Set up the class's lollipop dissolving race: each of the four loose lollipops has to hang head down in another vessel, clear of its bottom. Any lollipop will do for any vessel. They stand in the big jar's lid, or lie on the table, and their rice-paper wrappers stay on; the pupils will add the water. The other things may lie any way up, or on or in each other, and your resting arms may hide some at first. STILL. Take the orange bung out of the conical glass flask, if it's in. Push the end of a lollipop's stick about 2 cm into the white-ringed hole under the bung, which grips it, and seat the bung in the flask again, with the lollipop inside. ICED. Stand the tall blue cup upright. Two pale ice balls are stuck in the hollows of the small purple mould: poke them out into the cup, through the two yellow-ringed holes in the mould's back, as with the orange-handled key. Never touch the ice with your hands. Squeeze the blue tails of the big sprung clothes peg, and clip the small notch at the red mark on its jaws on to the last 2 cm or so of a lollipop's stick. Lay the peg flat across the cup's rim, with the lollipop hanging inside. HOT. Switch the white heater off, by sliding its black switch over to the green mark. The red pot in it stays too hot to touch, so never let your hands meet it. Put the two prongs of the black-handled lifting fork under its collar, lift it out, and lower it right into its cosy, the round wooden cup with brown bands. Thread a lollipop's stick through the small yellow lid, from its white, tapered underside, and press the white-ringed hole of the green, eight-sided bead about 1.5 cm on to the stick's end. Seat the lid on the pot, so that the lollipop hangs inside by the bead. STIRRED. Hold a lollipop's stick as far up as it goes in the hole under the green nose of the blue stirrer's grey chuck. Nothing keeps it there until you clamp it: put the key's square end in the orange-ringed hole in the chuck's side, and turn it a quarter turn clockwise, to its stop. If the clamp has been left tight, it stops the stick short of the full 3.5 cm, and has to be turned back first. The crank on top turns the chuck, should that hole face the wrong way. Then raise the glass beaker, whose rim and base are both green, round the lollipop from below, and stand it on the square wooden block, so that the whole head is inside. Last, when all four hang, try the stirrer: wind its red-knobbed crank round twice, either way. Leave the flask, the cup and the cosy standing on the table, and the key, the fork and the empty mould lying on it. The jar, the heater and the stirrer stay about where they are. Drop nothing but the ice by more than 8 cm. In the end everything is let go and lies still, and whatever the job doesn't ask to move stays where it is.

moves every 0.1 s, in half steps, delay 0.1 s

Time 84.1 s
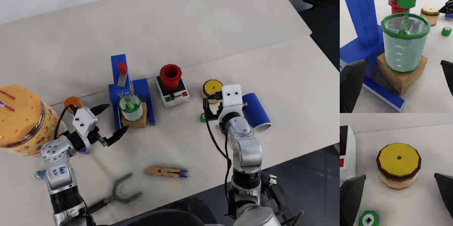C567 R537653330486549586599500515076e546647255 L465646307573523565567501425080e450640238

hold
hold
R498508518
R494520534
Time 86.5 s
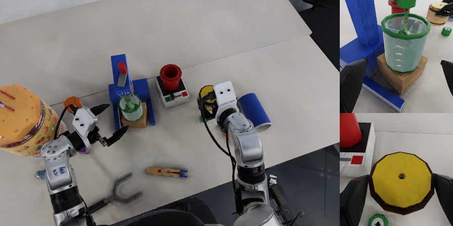C567 R529654329468549581593498538068e552645255 L465646307573523565567501425080e450640238

R413532388499448504490
R418528392501452504490
R423526396501454504490
R441524411497464503490
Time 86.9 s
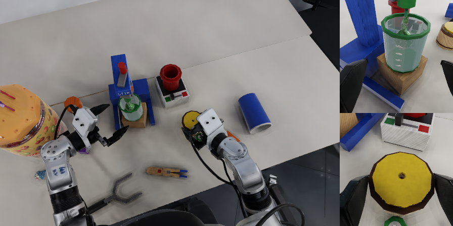C567 R516659311445548568578499563068e557646242 L465646307573523565567501425080e450640238

R456530422494470500490
R475530446490482498490
R491526467488492498490
R501526479486498497490
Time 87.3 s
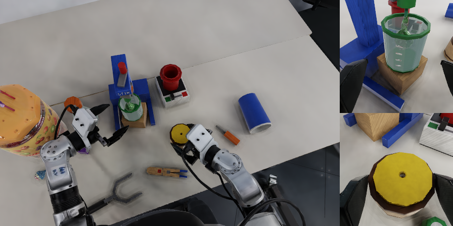C567 R508659302434544561567497574068e559645236 L465646307573523565567501425080e450640238

R507528481486500497490
R506528483486500497490
R506528483486500497490
R507524486488502498490
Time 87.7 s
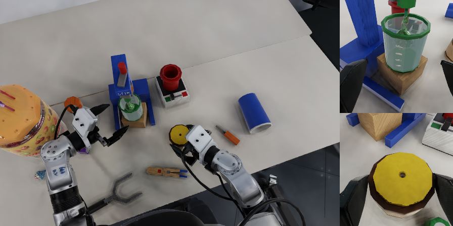C567 R508659301434544560566497575068e559645236 L465646307573523565567501425080e450640238

R507524488489502496490
R507524488489502496490
R507524488489500496490
R507524488488500498490
R507524488488500498490
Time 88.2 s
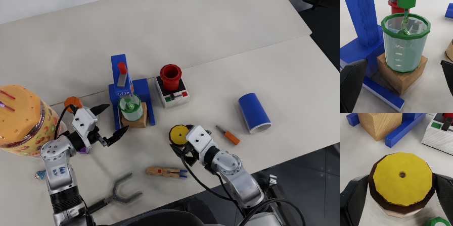C567 R508659301434544560566497575068e559645236 L465646307573523565567501425080e450640238

R507524488489502496490
R507524488489502496490
R507524488489502496490
R507524488489500496490
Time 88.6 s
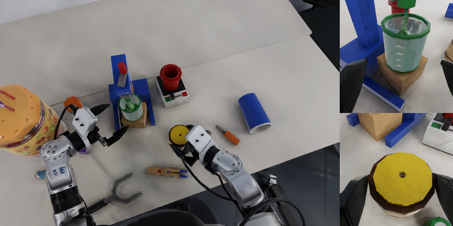C567 R508659301434544560566497575068e559645236 L465646307573523565567501425080e450640238

R507524488489500496490
R507498488489500496490
R507472488489500496490
R509448493492502499490
R510424508501504504490
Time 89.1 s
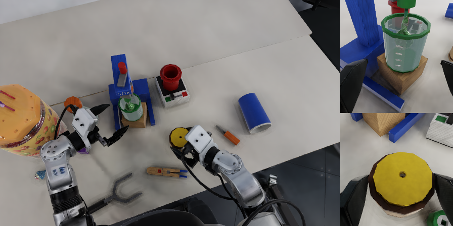C567 R508658299435552556566502575068e558645239 L465646307573523565567501425080e450640238

R526436552509520510490
R548468585507534509490
R567496609505548508490
R576500619509552505490
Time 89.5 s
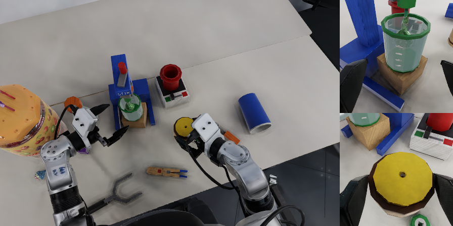C567 R512652307439548563573504568068e555646245 L465646307573523565567501425080e450640238

R580504620509556503490
R582504619508556503490
R577504611508554503490
R575504604508552503490
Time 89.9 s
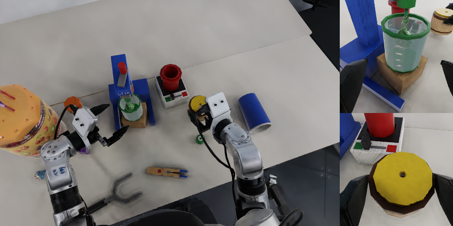C567 R524655325460547578590505543068e551647252 L465646307573523565567501425080e450640238

R560502586508542501490
R551498572508536501490
R531490543508522501490
R516484525508512501490
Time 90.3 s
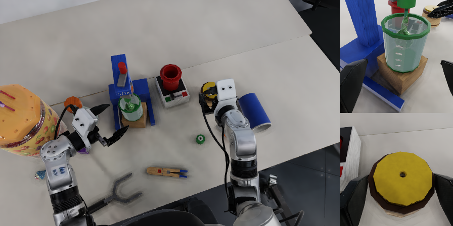C567 R534658338480548585598505520068e546646258 L465646307573523565567501425080e450640238

R505478515508504501490
R502476513510502502490
R502476513510502502490
R502474513511502500490
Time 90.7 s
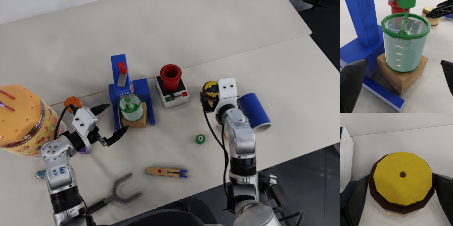C567 R535658339481548586598505519068e545645258 L465646307573523565567501425080e450640238

R500480511508502501490
R500486506
R501492503
R499496502
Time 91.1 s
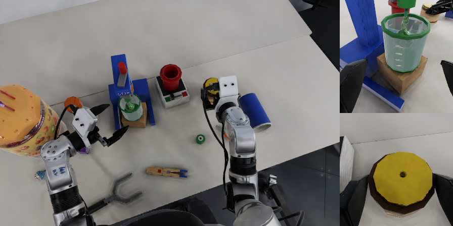C567 R535656340482545587598505518068e545645259 L465646307573523565567501425080e450640238

hold
hold
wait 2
R500512500497500497490
R500520500496500494490
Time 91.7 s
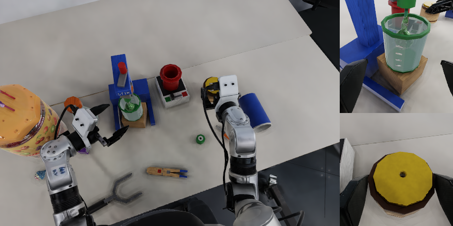C567 R535656340482544588598504518068e545645259 L465646307573523565567501425080e450640238

R500518500496500494490
R499514502
R500516500
R500510500
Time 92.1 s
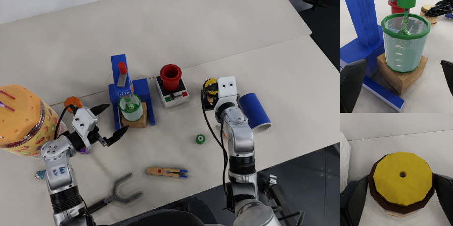C567 R535658340483546587598503518068e545645259 L465646307573523565567501425080e450640238

R498506499
R499506497498500499514
R499506497498500499509
R499504497500498500507
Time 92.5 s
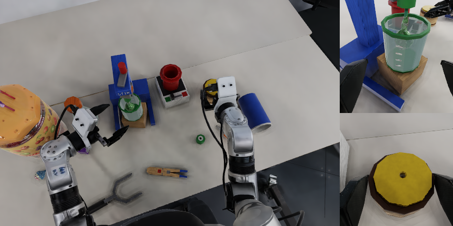C567 R535659341483546587598502518073e545645259 L465646307573523565567501425080e450640238

R499506497
R499506497
R499504497
R500496500502500501500
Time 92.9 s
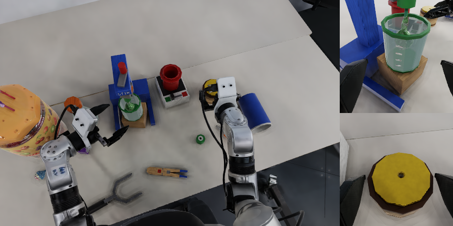C567 R536659341483546587598502518077e545646258 L465646307573523565567501425080e450640238

R502490501506500500500
R501484503510500502500
R501482503513500500500
R501486503508500501500
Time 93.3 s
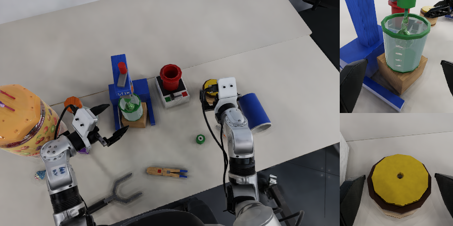C567 R536658341483543589598501518077e545646258 L465646307573523565567501425080e450640238

R502492501
R502496501
R502496501
hold
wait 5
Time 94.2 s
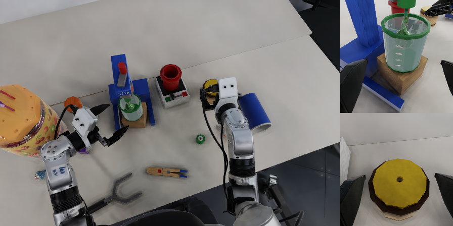C567 R536657341483541590598501518077e545646257 L465646307573523565567501425080e450640238

R500498500
R499496502
R500498500
hold
R501498503503500499469
R501500503500500500469
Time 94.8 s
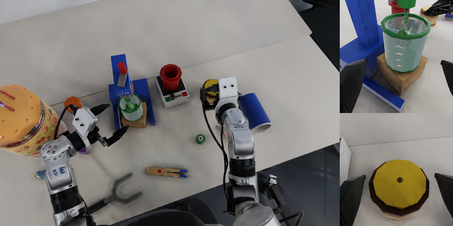C567 R536657341483541590598501518071e545646257 L465646307573523565567501425080e450640238

R501500503500500500481
R500502500498500499490
R500502500500500500490
R500502500500500500490
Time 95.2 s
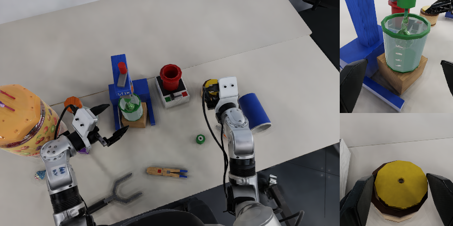C567 R536656341483540590598501518057e545646257 L465646307573523565567501425080e450640238

hold
hold
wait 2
R499480497
R499458497
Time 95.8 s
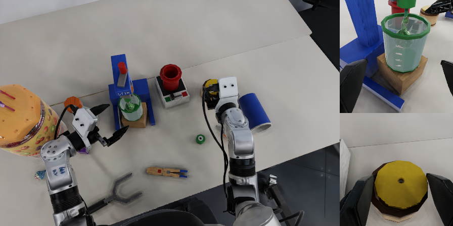C567 R536656341483540590598501518057e546646257 L465646307573523565567501425080e450640238

R478450477502488501490
R457452461506478500490
R460472464506480502490
R453490460504480501490
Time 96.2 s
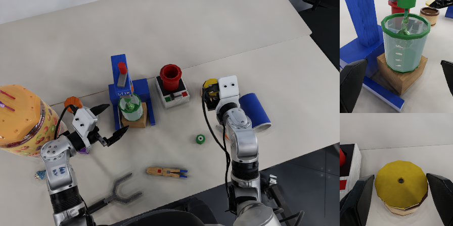C567 R533650337478540589597500524057e547646257 L465646307573523565567501425080e450640238

R449506454503480503490
R436514443501476503490
R432512441503476503490
R432510441503476503490
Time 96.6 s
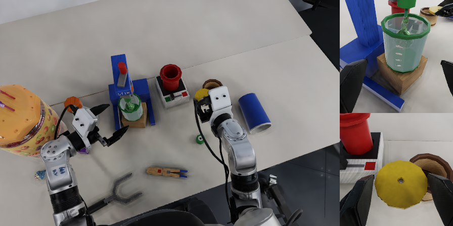C567 R525652329469540586594500534057e547648251 L465646307573523565567501425080e450640238

R432512441503476503490
R434510442503478503490
R434512440503478503490
R437512439501478503490
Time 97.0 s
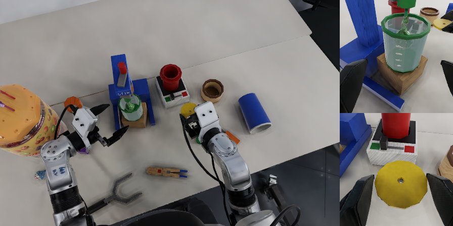C567 R514656318457540580588501547057e547649243 L465646307573523565567501425080e450640238

R442510443501480504490
R450506450501482504490
R457504459501486504490
R465502466501488503490
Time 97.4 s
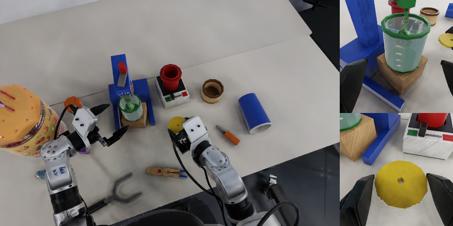C567 R506659309447541574582503557057e548649237 L465646307573523565567501425080e450640238

R475502476501492503490
R480500480501494503490
R483500483
R485502484501496503490
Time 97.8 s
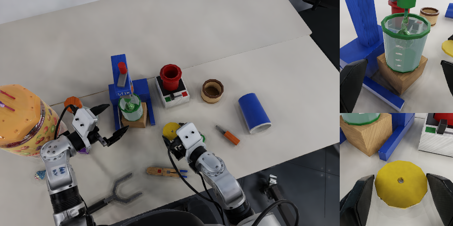C567 R502660305443541572579503561057e548649235 L465646307573523565567501425080e450640238

R485498484501496503490
R485500484501494503490
R486502484
R488500487499496504490
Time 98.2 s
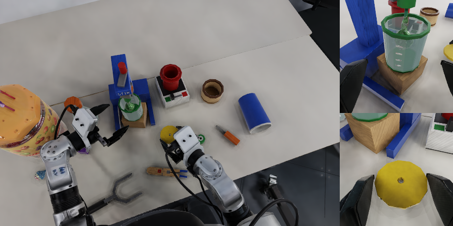C567 R500661303442540570578503563057e548649233 L465646307573523565567501425080e450640238

R493500491
R494500494
R496500494
R497498497
R497498497
R497498497
R497498497
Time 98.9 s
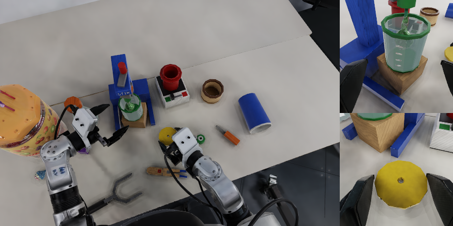C567 R499661302441541570577503564057e548649233 L465646307573523565567501425080e450640238

hold
hold
hold
hold
R500514500 L490508464496504511461
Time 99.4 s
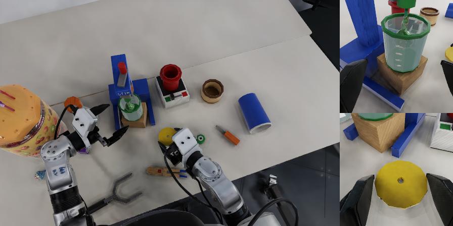C567 R499661302441540570577504564057e548648233 L465646307573523565567501425080e449640237

R498530499498500499490 L477516428493510521461
R497534501 L470524394484514532474
R499528502 L472526383478514537493
R502516501 L472528377473512539500
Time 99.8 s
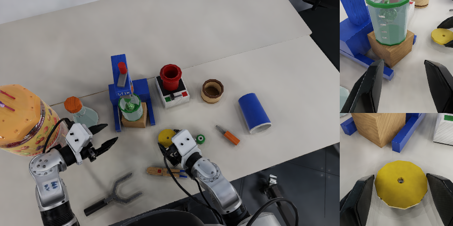C567 R499664302441541569577504564057e548648232 L460649294572537559562503422042e445641228

R502510501 L472526377473512539500e446468404
R500504500500500500524 L473524375473510539500e444452401
R500504500500500500525 L478522373471512538500
R500502500500500500518 L485518384473510535500
